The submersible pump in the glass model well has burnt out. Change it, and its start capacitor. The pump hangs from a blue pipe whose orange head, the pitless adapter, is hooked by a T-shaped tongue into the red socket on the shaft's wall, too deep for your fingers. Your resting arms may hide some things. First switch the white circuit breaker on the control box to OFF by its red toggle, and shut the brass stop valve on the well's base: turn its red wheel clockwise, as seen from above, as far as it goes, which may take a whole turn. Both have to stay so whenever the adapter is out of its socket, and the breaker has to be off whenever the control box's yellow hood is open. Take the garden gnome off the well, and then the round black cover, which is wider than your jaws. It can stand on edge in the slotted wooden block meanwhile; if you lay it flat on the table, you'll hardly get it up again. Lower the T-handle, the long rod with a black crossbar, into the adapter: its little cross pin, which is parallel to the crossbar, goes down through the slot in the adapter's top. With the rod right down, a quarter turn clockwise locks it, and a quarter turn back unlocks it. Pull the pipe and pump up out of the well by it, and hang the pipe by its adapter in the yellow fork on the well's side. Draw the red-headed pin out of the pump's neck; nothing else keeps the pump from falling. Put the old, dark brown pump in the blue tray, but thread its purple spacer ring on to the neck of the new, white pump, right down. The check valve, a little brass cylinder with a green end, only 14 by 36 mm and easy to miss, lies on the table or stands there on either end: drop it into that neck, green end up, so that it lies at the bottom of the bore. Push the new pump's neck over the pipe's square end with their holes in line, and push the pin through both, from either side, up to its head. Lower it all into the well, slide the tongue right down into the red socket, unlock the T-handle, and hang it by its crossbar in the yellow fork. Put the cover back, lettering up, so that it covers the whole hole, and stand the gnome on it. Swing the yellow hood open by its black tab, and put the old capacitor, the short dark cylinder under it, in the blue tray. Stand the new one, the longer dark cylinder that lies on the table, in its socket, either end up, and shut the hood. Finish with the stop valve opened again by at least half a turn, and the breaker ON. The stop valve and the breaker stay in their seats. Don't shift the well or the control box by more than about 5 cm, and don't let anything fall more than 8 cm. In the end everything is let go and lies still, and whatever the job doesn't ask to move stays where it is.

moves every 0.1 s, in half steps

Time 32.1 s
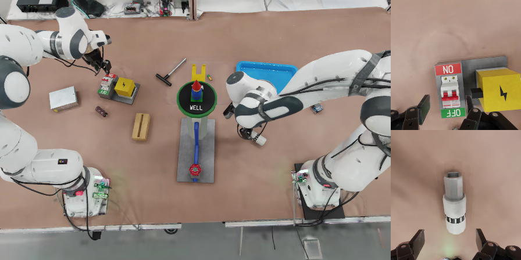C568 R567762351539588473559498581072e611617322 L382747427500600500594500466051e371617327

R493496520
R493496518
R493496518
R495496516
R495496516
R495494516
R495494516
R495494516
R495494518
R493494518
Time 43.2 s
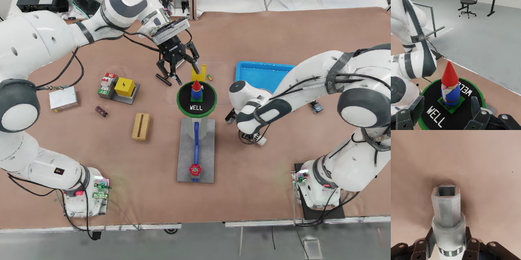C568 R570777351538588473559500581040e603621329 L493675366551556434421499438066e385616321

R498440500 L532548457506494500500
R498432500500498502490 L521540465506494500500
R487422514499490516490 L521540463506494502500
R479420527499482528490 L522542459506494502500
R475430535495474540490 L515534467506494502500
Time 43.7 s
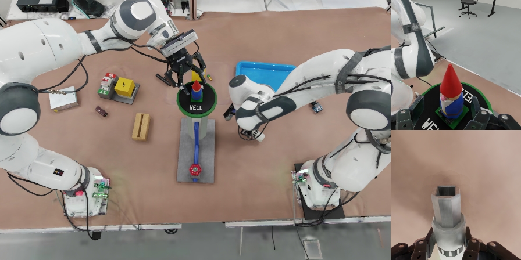C568 R566770355534590475554503584040e606619326 L499681360551555434421499438066e386616320

R473444537492472546490 L507526476506496502500
R469458535492470550490 L499518486506496500500
R469468533494470550490 L494512494506494500500
R469470531494470550490 L494512494506494500500
R469470533494470552490 L494512494506494500500
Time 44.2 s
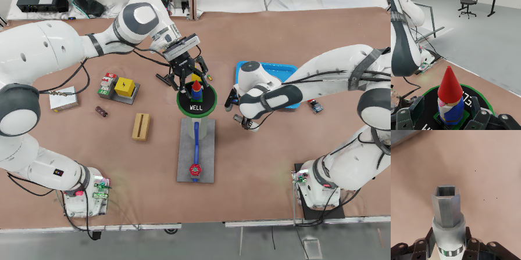C568 R558766364513596475534519592040e612617325 L500683359551555434421499438066e386616320

R469468535494470552490 L494512494506494502500
R469466539496470552490 L494512494506494502500
R468466541496470550490 L494512494506494502500
R462464543496470550490 L494512494506494502500
R458462547496470552490 L494512494506494502500
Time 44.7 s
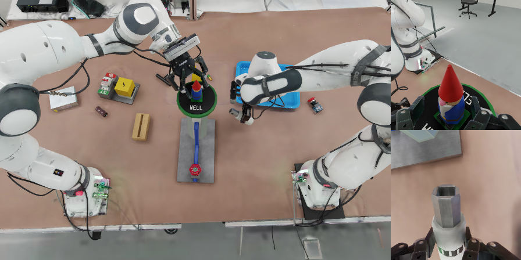C568 R552764372490595471508530595040e613617327 L500683359551555434422499438066e386616319

R454464550496470552490 L492510492506496502500
R452470550496470552490 L492504492506496500500
R450474550494470550490 L492498494
R448478552494468550490 L492496496
R446480554492468550490 L494498498
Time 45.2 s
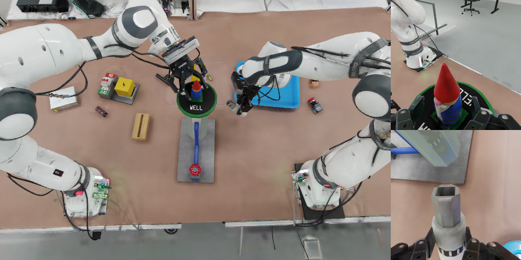C568 R545760380469588465480530593040e613619332 L500684358552557436423499437066e386616317

R444480556492468552490 L496498500
R444480558494470552490
R442480560494470554490
R442478560494470554490
R442480556494470554490
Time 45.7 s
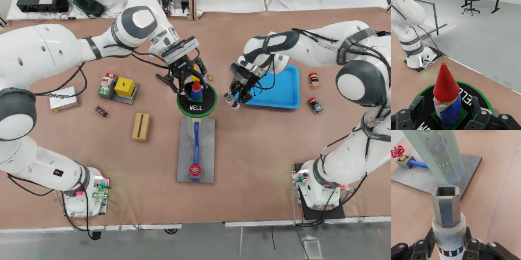C568 R538758389454576453454525585040e610625344 L500684358552557437423500436066e385615317

R442484554494472554490
R446496546494472554490
R451504538494472556490
R459518529494472554490
R467524521496476550490
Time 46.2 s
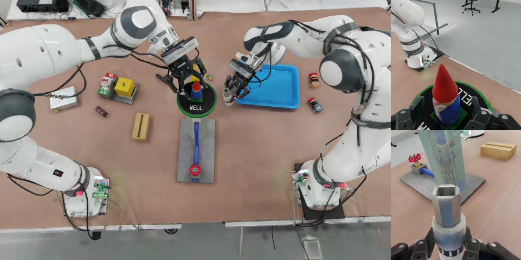C568 R533761395446559441433512573040e609636358 L499684358552557437423500436066e385615316

R471524517496482544490
R474510513497488532490
R476502511499494524490
R476494509499498518490
R478492507499498516490
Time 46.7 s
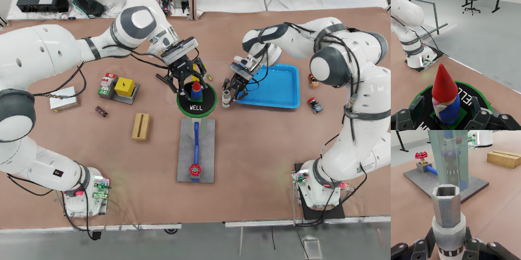C568 R532767396444552435427506568040e608645367 L499684358552557437423500436066e385615316

R482492505499500516490
R484494507499500516490
R486498507499500516490
R486494507499500514490
R486490507500502512490
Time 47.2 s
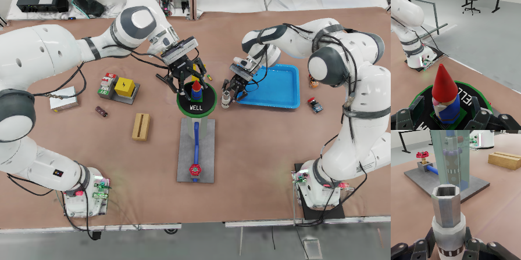C568 R532769396443550434426504567040e608647368 L499684358552557437423500436066e385615316

R484490507502502512490
R484490507502502510490
R484490507502502510490
R484490507502502510490
R486490507502502510490
R486490505502502510490
R486490505502502510490
R486490505502502510490
R486490505502502510490
R486490505502502510490
R486490507500502508490
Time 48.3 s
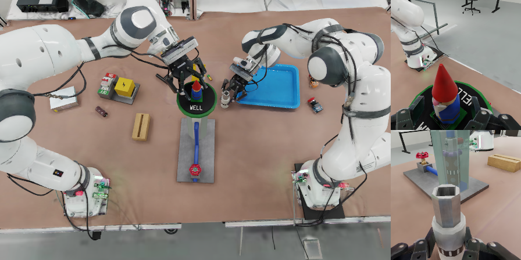C568 R531769396442549434426502567040e608647369 L499684358552557437423500436066e385615316

R490492506500502506490
R494492504
R496492502
R498492500
R498492500
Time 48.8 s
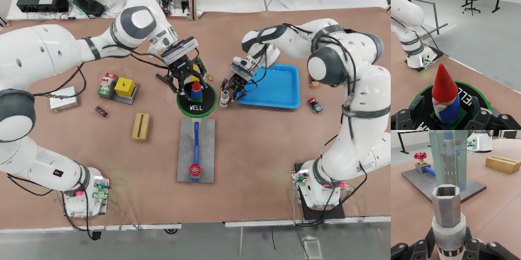C568 R530769396441548435426500567040e608648369 L499684358552557437423500436066e385615316

R500492500
R500492500
R500492500
R500494500
R500496498
hold
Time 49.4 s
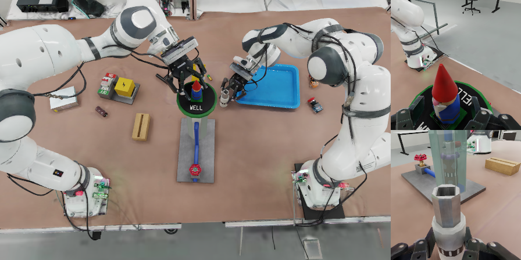C568 R530768397441547435426500567040e608648369 L499684358552557437423500436066e385615316

hold
hold
R500502498 L500502500500502500460
R500506498 L500502500500502500460
R500508498 L500502500498500500460
R500512500 L500502500498500500460
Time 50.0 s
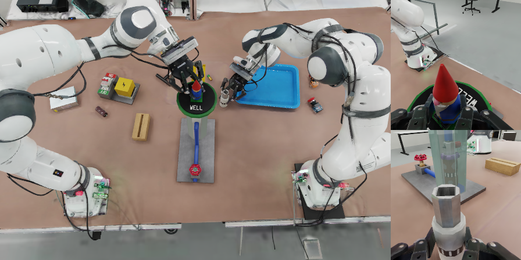C568 R530768396441547435426500567040e608648369 L499684358552557437423501436035e385615316

R500512500 L500502500498500500466
R500510500 L500502500498500500466
R500508502 L500502500498500500466
R500506502
R500506502 L496472502
R500506502 L492442506
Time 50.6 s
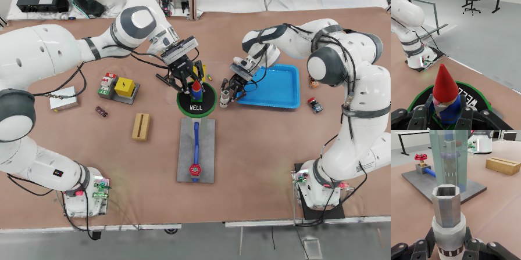C568 R530769396441547434426500567040e608648369 L500683358553557437423501436035e385615316

R500506502 L492436506
R500506502 L467440521500498502490
R500506502 L445452536500494504490
R498506502 L422462547498492506490
R498504502e512502506 L433468536500494506490
